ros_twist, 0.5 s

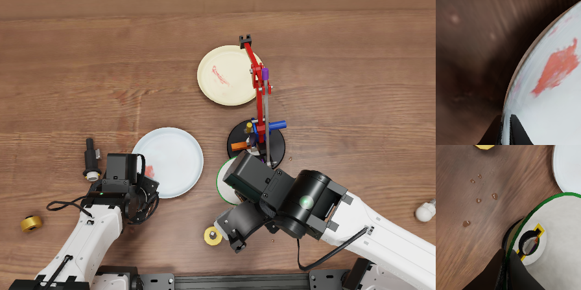R 170 -23 193, 22 19 -96, 74 61 29, 4. L 221 213 24, 29 -15 -94, 84 -44 33, 7. Camera 36 40 917, 32 1 -95, -2 -100 -1

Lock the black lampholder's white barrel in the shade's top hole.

right_twist: {linear: {x: 0.000, y: 0.000, z: 0.000}, angular: {x: 0.00, y: 0.00, z: 0.00}}
right_gripper: {position: 0.000}
left_twist: {linear: {x: -0.001, y: -0.003, z: 0.000}, angular: {x: -0.01, y: 0.00, z: -0.03}}
left_gripper: {position: 0.028}
